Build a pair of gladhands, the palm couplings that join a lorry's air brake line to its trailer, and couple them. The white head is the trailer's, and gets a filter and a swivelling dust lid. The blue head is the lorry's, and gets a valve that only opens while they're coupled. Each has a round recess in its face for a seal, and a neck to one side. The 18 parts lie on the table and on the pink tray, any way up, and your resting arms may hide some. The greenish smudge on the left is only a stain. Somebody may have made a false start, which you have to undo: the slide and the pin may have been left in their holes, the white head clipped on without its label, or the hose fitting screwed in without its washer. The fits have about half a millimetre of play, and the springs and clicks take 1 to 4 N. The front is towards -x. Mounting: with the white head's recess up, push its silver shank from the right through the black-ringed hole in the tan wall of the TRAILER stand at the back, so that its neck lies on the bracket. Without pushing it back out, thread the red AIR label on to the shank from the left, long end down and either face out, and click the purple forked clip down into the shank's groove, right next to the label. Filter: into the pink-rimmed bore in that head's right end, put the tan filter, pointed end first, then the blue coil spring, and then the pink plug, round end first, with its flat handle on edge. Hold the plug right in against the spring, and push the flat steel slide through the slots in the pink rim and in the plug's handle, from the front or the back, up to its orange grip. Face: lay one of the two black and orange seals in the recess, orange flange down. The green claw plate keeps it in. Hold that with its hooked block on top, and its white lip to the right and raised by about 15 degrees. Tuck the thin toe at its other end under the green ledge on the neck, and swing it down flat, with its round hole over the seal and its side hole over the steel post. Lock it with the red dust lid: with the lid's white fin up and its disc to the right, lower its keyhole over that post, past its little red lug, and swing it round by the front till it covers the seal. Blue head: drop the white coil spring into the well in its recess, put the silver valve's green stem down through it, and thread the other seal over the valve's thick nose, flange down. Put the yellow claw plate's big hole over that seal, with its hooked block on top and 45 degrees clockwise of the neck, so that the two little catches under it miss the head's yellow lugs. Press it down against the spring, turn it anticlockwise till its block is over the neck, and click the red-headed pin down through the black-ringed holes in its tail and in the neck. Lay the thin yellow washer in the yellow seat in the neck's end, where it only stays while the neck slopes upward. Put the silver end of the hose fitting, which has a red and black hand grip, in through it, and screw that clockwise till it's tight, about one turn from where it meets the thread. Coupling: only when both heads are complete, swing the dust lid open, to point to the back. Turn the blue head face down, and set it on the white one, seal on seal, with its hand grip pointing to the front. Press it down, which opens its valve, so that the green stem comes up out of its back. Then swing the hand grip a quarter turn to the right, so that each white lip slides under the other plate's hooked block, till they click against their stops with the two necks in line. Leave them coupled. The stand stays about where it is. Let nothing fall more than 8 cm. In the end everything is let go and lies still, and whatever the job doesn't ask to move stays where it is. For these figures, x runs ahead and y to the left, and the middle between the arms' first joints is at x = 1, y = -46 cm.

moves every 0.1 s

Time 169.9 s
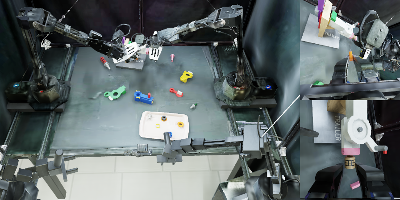C549 R506733537482584551480548415020 L485720512555563555578437494009

R498497502
hold
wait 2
R497499501
R496499501
R496500501
